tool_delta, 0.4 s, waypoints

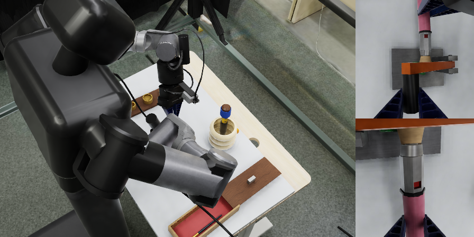R 28 1300 703, 17 96 23, 72 -28 63, 21. L -13 1224 829, 10 86 -49, -72 -28 -63, 18. Camera 1369, 0 83 56, 100 0 0

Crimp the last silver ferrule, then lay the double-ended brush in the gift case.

R468497498501500500479 L505514488495501497482
